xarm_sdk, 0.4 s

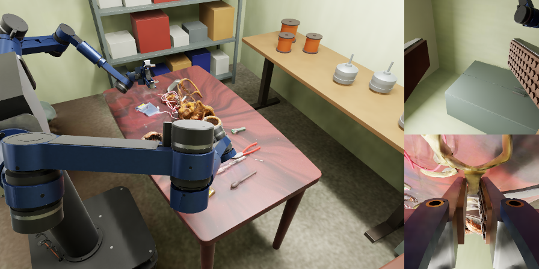R 468 -149 79, -7 70 -71, -93 -31 -22, 9. L 479 141 353, 7 -89 45, -8 -46 -88, 59. Camera 120 -840 918, 39 64 -66, 85 -52 0
right.set_servo_cartesian([468.4, -148.5, 78.6, -163.0, 42.3, -59.8])
right.set_gripper_position(102)
left.set_servo_cartesian([478.6, 141.3, 352.7, -62.8, -6.1, -178.8])
left.set_gripper_position(671)

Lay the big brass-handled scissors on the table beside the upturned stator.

right.set_servo_cartesian([434.8, -143.7, 74.6, -161.8, 43.6, -53.9])
right.set_gripper_position(0)
left.set_servo_cartesian([480.6, 142.2, 350.8, -63.0, -6.0, -178.9])
left.set_gripper_position(680)
